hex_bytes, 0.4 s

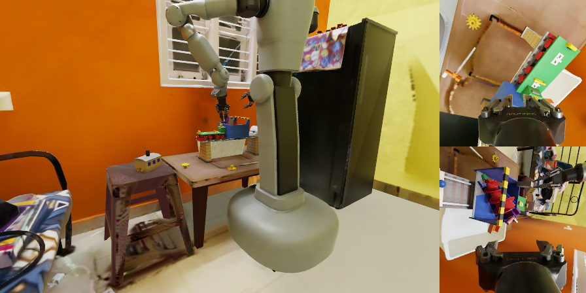R 177 70 1642, -74 52 -42, -37 -84 -39, 79. L 29 162 1341, 10 88 46, -87 -15 47, 22. Camera 450, 0 25 97, 100 -1 0

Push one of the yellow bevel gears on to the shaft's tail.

80080080080080080037C81D81B94E8337427E3C5B
